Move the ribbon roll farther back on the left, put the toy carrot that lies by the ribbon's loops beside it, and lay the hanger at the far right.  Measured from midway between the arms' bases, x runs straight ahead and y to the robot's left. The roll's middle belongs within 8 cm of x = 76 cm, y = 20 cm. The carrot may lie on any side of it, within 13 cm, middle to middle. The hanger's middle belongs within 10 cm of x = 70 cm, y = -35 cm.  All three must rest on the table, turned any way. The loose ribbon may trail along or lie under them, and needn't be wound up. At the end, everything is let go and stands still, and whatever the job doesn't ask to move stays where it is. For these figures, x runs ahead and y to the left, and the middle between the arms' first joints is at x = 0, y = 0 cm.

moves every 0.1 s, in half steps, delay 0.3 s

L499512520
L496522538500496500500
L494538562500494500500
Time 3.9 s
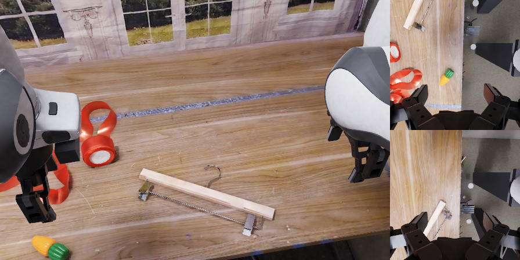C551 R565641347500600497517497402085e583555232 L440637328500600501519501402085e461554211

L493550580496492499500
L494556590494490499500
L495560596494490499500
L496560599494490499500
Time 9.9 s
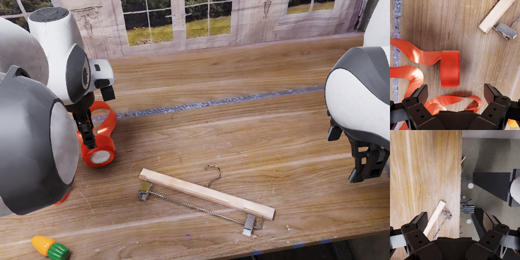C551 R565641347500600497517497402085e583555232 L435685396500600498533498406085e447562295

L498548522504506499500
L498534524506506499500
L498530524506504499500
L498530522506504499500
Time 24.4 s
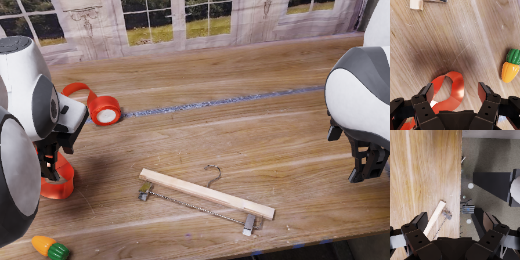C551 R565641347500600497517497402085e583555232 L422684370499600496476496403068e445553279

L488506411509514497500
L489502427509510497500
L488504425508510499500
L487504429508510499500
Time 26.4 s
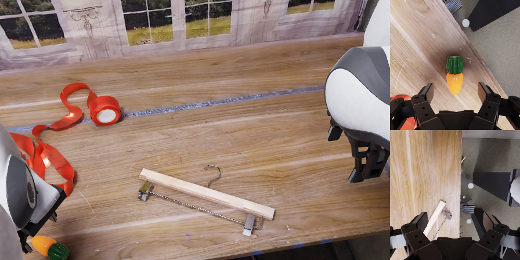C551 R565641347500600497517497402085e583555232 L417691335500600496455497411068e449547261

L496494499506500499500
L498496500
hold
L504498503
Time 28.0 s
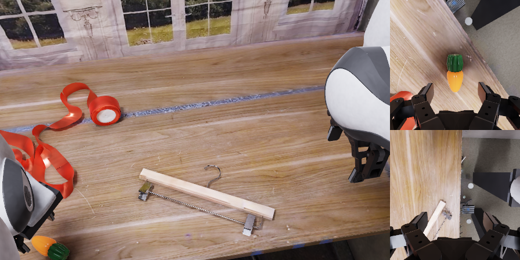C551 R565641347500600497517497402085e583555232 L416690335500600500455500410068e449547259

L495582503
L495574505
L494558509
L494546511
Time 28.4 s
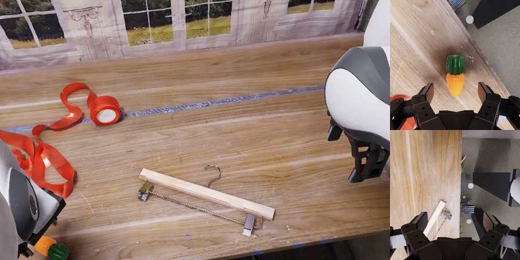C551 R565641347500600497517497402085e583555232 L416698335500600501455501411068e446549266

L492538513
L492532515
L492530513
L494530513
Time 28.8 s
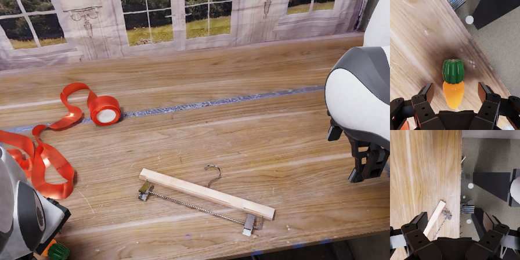C551 R565641347500600497517497402085e583555232 L417705335500600500455501411068e443551273

L494530513
L494528511
L494522511
L494516511
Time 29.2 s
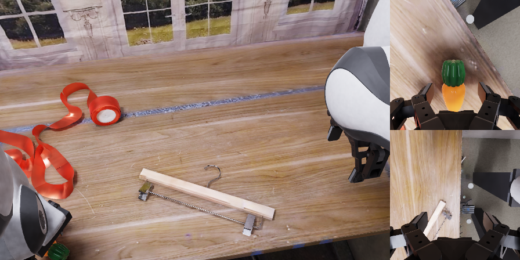C551 R565641347500600497517497402085e583555232 L417708335500600501455501411068e441552276

L494512513
L494508513
L494508511
L497506506
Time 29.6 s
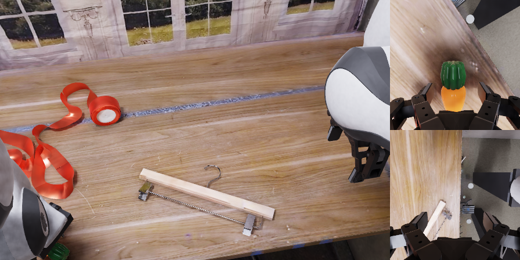C551 R565641347500600497517497402085e583555232 L416710335500600500455500411068e440554278

L500504502
hold
hold
hold
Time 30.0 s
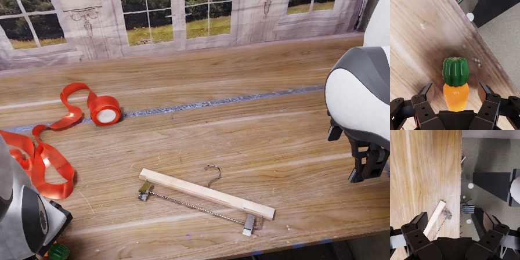C551 R565641347500600497517497402085e583555232 L416711336500600500453500412068e440554280

hold
L500498498500500500460
L500498498500500500460
L500498498500502500460
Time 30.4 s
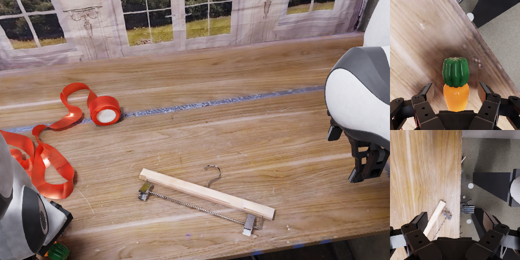C551 R565641347500600497517497402085e583555232 L416711336500600500454500411068e439555280

L500498498500500500460
L500498498500500500460
L500498498500500500463
L500498498500500500472
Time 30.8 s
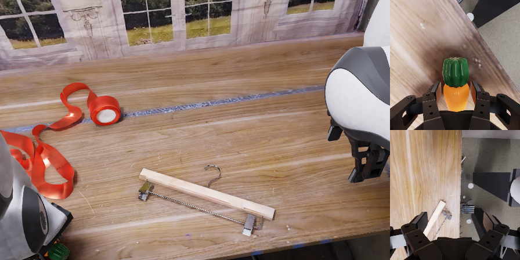C551 R565641347500600497517497402085e583555232 L416711336500600500454500411042e439555280

L500498498500500500472
L500498498500500500472
hold
hold
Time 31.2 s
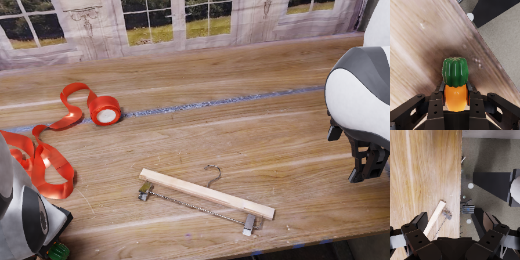C551 R565641347500600497517497402085e583555232 L416711336500600500453500411028e440554279

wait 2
L500476498
L500454500
L506416515
L511386530
L519396556
L528420577
L535450587
L538480593
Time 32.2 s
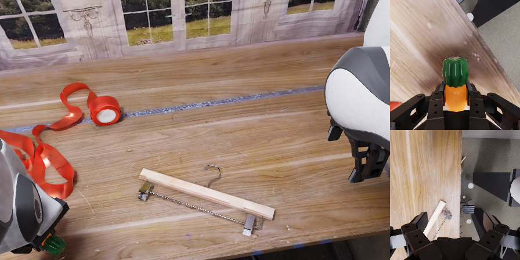C551 R565641347500600497517497402085e583555232 L415702339499600500453500411028e443551274

L535498597
L532510602495500495490
L529518606494500497490
L527522608494500497490
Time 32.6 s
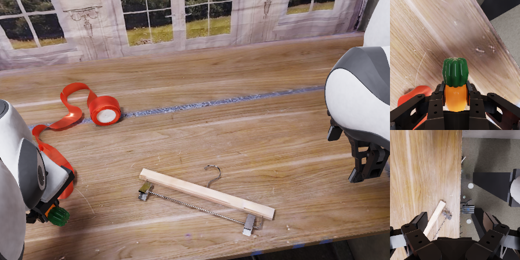C551 R565641347500600497517497402085e583555232 L419691351498600502453501412028e446550270

L527522608494500497490
L527520610494500497490
L527518610494500497490
L529518610494500497490
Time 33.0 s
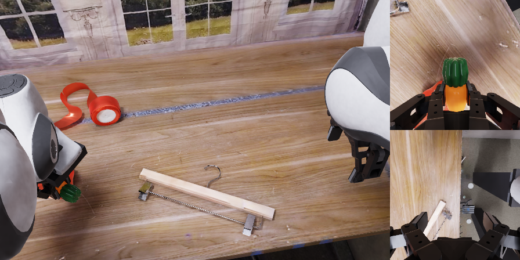C551 R565641347500600497517497402085e583555232 L423691364499600502453501412028e445553277

L528518612
L528518612
L528520612
L528524612
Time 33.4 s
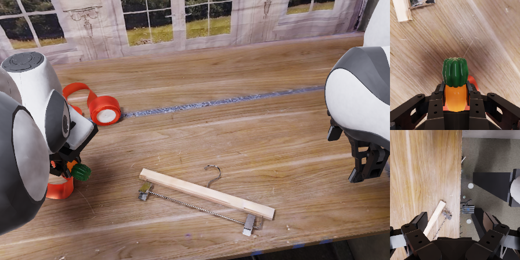C551 R565641347500600497517497402085e583555232 L426691379499600502453501412028e444557286

L528530612
L529534610
L526556591
L521570572
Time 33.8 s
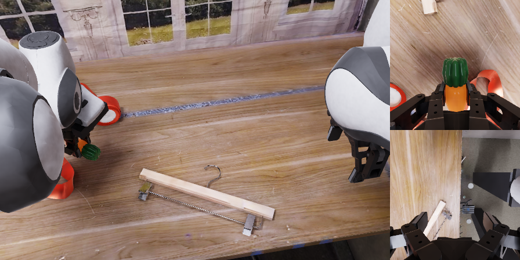C551 R565641347500600497517497402085e583555232 L430691393499600502453501412028e444563295

L516578553
L512574540
L508560536
L507548530
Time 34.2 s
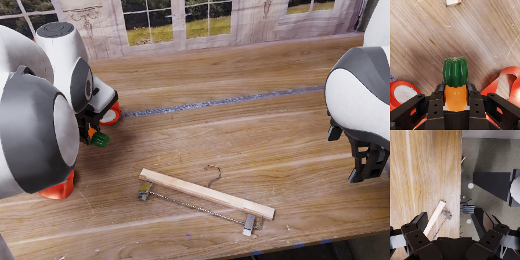C551 R565641347500600497517497402085e583555232 L433696404499600501453501412028e444570304

L506540525
L507536521
L505534519
L505534517
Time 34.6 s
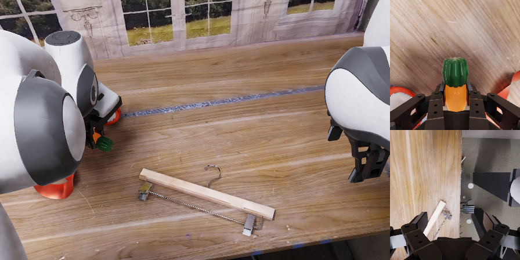C551 R565641347500600497517497402085e583555232 L433704407499600499453499412028e443576309

L505536517
L505534517
L505530517
L505524517
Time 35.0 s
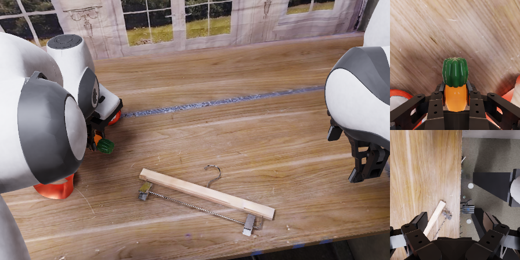C551 R565641347500600497517497402085e583555232 L433707407500600499453499412028e443578310

L505518517
L505516517
L505514517
L504514515
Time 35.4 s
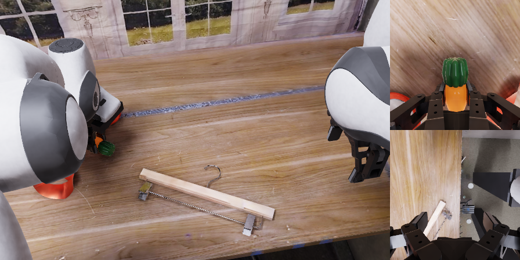C551 R565641347500600497517497402085e583555232 L433709407500600499453499412028e442579311

L503512509
L501508504
hold
hold
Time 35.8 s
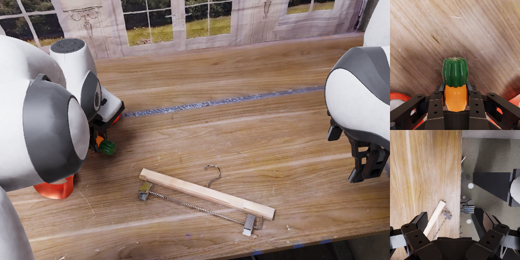C551 R565641347500600497517497402085e583555232 L434710409500600499453499412028e442580312

L500496500
L500496498
L500496498
L501498496
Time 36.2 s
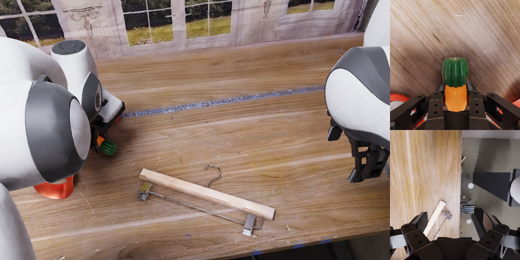C551 R565641347500600497517497402085e583555232 L434711409500600500453500412028e442581313

L501498496
R483516507500506500500 L501498496500500500532
R465532515500510500500 L501498496500500500532
R445552526500516500491 L501498496500500500532
R430566533502520500491 L501498496500500500524
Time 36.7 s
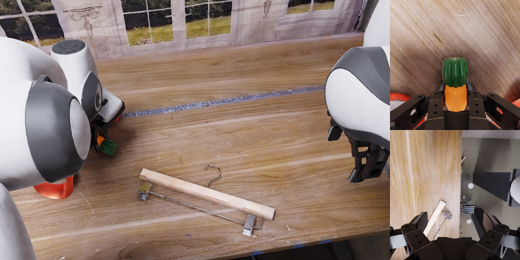C551 R564641347501600497517497401085e583554233 L434711410500600500453500412028e442581313

R421576536502522500493 L501498496500500500515
R436562530500516502500 L501498496500500500507
R436560530500518502494 L501482496
R434560534502520502494 L501468496
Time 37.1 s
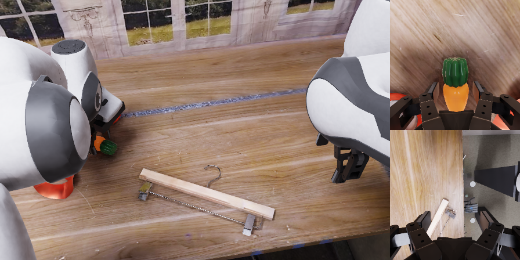C551 R559646349501600498511498401076e581553236 L434711410500600500453500412056e442581313

R425564538502522502500 L501454496
R434554532500518502500 L501456492
R432556532500518502494 L502438488
R427556537499520504494 L503424484
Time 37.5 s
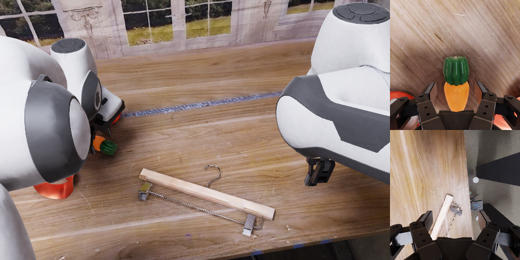C551 R551655353501600499502498400070e579549245 L434709410500600501453500412060e442581312

R420562542501522504495 L503408482
R431552537499518504500 L505422481
R427556537499518504494 L501422472
R425558540499520504494 L494424461495500495500
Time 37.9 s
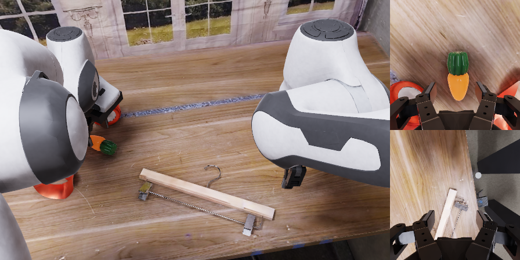C551 R543662356502600499494499400064e576547255 L433701411499600502453501412060e443577310

R418564543502522502494 L489418454495500495500
R431554537500518502500 L491434458497500495500
R431558537500516502494 L486436449497502495500
R435556540502516500494 L483444443497504493500
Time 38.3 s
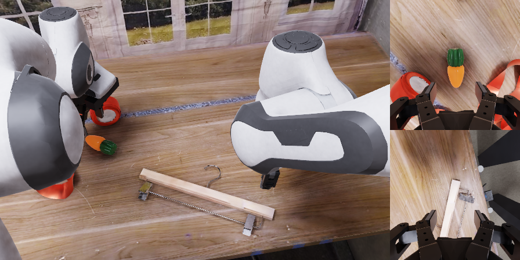C551 R533671360501600499484499401058e572546267 L431688410498600501454500411060e444570304

R437554540502516500495 L482450438495504493500
R441552537502516500500 L483454441495504493500
R448544532502512502500 L488462449497504493500
R455538529502510502500 L495468457497504493500
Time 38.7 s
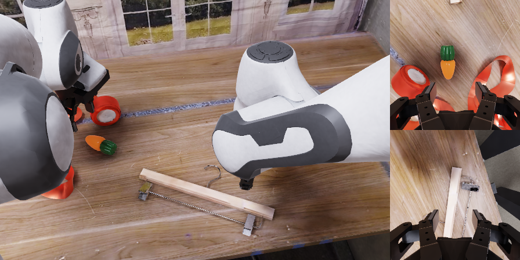C551 R526677362501600499478499402052e569547277 L428680406497600501455500411060e444565299

R461530526502508500500 L498474461497504493500
R464526523502508500500 L501480466497504493500
R466522521502508500500 L501482470497504493500
R469522519502506500500 L501482472497504495500
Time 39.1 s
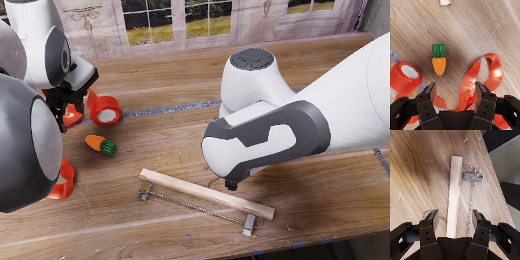C551 R521683365500600499472499404052e567548285 L425675400498600501455500411060e444561293

R469522519502506500500 L501482472497504495500
R469522519504506503500 L501482472497504495500
R473518518504504503500 L500484474497504495500
R477516515 L502488478497504493500
